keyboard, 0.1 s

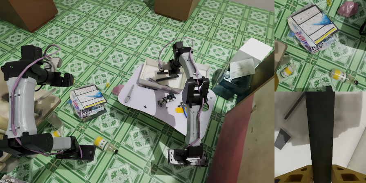R 217 797 638, -14 97 21, -6 -23 97, 19. L -379 586 420, 4 89 45, 100 -1 -6, 94. Camera 896, -1 85 52, 100 1 0

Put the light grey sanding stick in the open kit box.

R> d3 f20 w1 k1 x19
